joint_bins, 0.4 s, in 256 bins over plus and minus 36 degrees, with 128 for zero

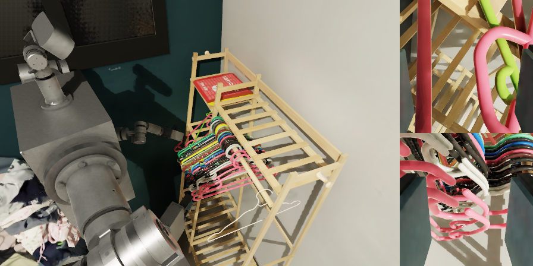R joints 106 -64 -20 90 -90 -78 -150, 262 -140 167, 88 47 0, 0 0 100, 30. L joints -82 -97 126 -97 41 56 -68, 471 281 55, 74 1 -68, 30 -90 31, 41. Camera 20 -580 955, 41 62 -67, 83 -55 0

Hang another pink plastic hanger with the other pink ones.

128 128 128 128 128 128 128 93 113 138 141 140 136 150 99 130
